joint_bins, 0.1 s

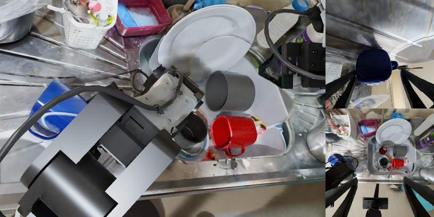R joints -12 77 99 -83 -7 -11, 279 -270 305, 48 2 -88, 2 -100 -1, 98. L joints -50 120 88 -68 -37 74, 307 25 60, 37 50 -79, -80 61 1, 94. Camera 2 203 695, 42 -45 -79, -21 -89 40

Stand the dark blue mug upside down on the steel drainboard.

128 128 128 128 128 128 255 132 138 144 118 133 133 245
